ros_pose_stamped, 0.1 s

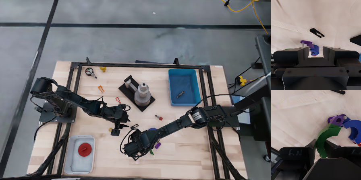R -191 -30 40, 0 0 -100, 68 -73 0, 19. L -67 70 62, -12 -68 -72, 99 -17 -1, 28. Camera -297 23 1031, 42 1 -91, 3 -100 1
right_pose: {position: {x: -0.1912, y: -0.0303, z: 0.0398}, orientation: {x: 0.931, y: 0.366, z: 0.000, w: 0.000}}
right_gripper: {position: 0.0192}
left_pose: {position: {x: -0.0673, y: 0.0695, z: 0.0619}, orientation: {x: 0.708, y: 0.600, z: -0.288, w: 0.236}}
left_gripper: {position: 0.0275}

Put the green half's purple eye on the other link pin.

right_pose: {position: {x: -0.1919, y: -0.0301, z: 0.0353}, orientation: {x: 0.931, y: 0.366, z: 0.002, w: -0.003}}
right_gripper: {position: 0.0000}
left_pose: {position: {x: -0.0672, y: 0.0695, z: 0.0618}, orientation: {x: 0.708, y: 0.600, z: -0.288, w: 0.236}}
left_gripper: {position: 0.0270}
